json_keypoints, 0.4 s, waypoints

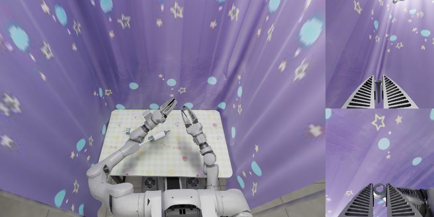R 567 -89 368, 86 39 33, -18 84 -52, 31. L 599 -17 419, 48 -75 46, -88 -41 25, 18. Camera -117 48 1255, 62 1 -78, -2 -100 -3
{"right": {"points": [463.8, -135.9, 328.6, 571.3, -110.3, 381.6, 562.3, -68.0, 355.3]}, "left": {"points": [541.5, 72.1, 363.5, 582.5, -25.2, 423.7, 615.9, -9.6, 414.1]}}

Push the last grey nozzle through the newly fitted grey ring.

{"right": {"points": [464.0, -136.2, 328.5, 568.8, -97.7, 373.7, 565.2, -81.0, 363.3]}, "left": {"points": [519.0, 38.0, 354.3, 563.5, -41.3, 434.4, 592.4, -28.0, 424.6]}}
